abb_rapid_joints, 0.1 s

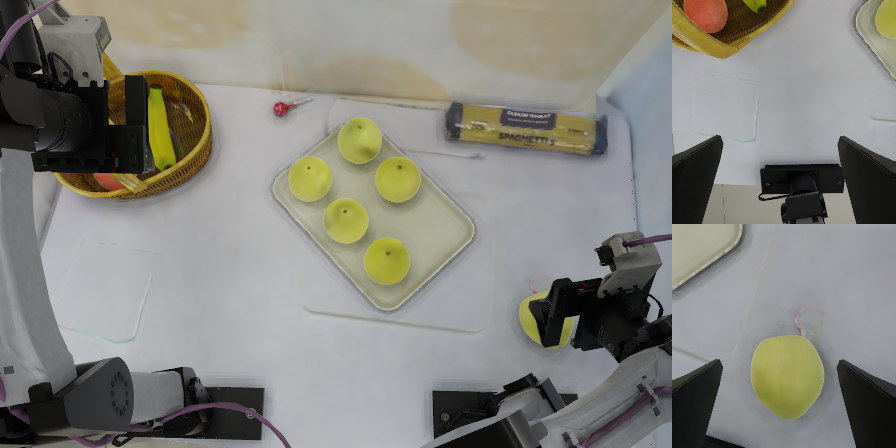R joints -63 55 34 -61 -50 -67, 157 -301 110, 73 26 -64, 20 -97 -17, 86. L joints 11 87 110 -87 6 11, 279 273 310, 45 -2 -89, -3 -100 1, 87. Camera -2 -22 885, 33 5 -94, 2 -100 -5
T_ROB_R: MoveAbsJ [-63.1,54.9,34.5,-61.4,-49.8,-66.7], vmax, fine, tool0;
T_ROB_R: g_MoveTo 86.1;
T_ROB_L: MoveAbsJ [11.1,86.9,109.6,-87.0,6.1,11.2], vmax, fine, tool0;
T_ROB_L: g_MoveTo 86.6;

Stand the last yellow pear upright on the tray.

T_ROB_R: MoveAbsJ [-66.7,56.1,31.1,-61.0,-50.0,-72.0], vmax, fine, tool0;
T_ROB_R: g_MoveTo 86.9;
